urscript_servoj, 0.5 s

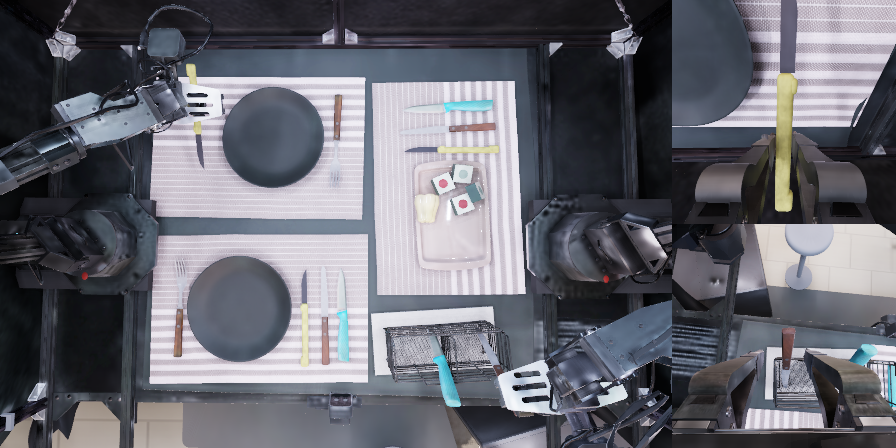R joints 30 -26 33 30 68 -72, -229 -286 239, -53 -3 -85, -9 100 3, 38. L joints 42 -8 39 26 45 -65, 263 273 108, 40 2 -92, -1 100 2, 12. Camera -9 -6 863, 6 2 -100, 1 -100 -1
servoj([0.5204, -0.4573, 0.5791, 0.5215, 1.1939, -1.2618]) # right
rq_move(98) # right
servoj([0.7328, -0.1344, 0.6874, 0.4538, 0.7930, -1.1365]) # left
rq_move(204) # left

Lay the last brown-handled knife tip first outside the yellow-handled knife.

servoj([0.5227, -0.4262, 0.5884, 0.5215, 1.1665, -1.2665]) # right
rq_move(93) # right
servoj([0.7278, -0.1362, 0.6926, 0.4488, 0.7843, -1.1350]) # left
rq_move(255) # left
